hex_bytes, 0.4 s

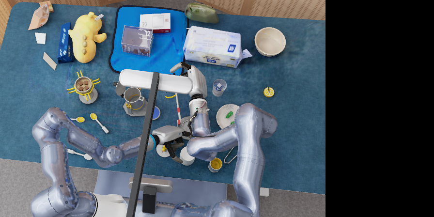R 24 1262 549, -93 15 34, 34 0 94, 27, tips -16 100 118, -32 126 137, -27 82 75, -44 82 67, -61 88 57. L 83 1422 323, 79 17 -58, 53 26 81, 72, tips 39 80 128, 56 145 137, 54 83 87, 90 89 99, 80 91 59. Camera 1505, 0 95 32, 100 0 0

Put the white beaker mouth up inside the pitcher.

800800800800800800B0A80080080080080080080080080080080080080080080088081C81F8008008003B5800800800800800800800800800800800800800800800
